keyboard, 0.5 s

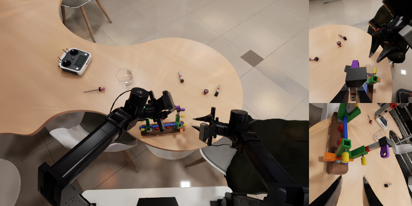R 182 743 298, -82 42 40, 6 -62 78, 30. L 64 651 320, 81 50 30, 28 12 -95, 10. Camera 877, -1 88 48, 100 1 0

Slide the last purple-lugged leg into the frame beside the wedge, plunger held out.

R> a2 f2 s15 i14 q9 j1 L> d32 f43 s38 i5 e9 l10 x10
